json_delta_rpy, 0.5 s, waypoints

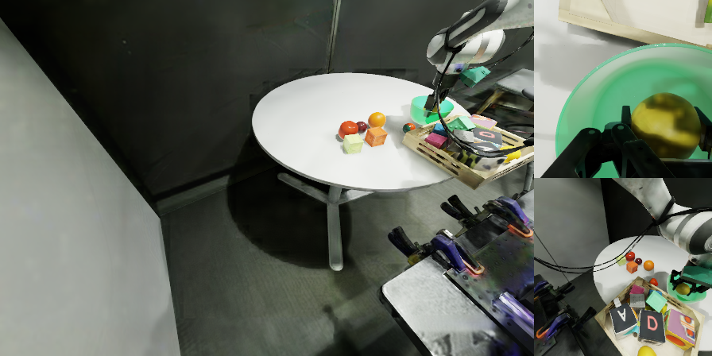R 612 -418 50, -4 -1 -100, -20 98 0, 56. Camera 153 539 556, 65 -25 -72, -43 -90 -7

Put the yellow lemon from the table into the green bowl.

{"arm": {"position": {"x": 8.7, "y": -2.1, "z": -25.4}, "rotation": {"roll": 0.5, "pitch": -2.2, "yaw": 0.3}, "grip": 0.19}}
